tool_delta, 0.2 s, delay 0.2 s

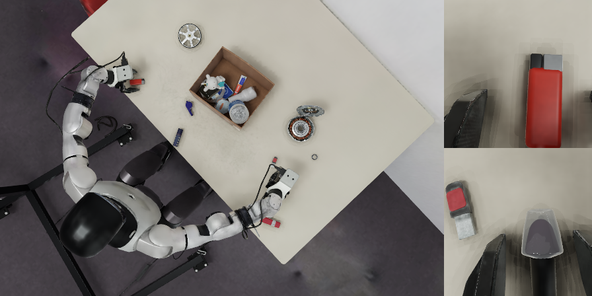R 220 1175 -51, 38 75 54, 83 -1 -56, 46. L -321 1174 304, 62 78 7, 13 -1 -99, 62. Camera 1186, 0 100 5, 100 0 0

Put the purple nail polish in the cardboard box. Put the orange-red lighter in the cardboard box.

R496501500501499501454 L498506503499499502443
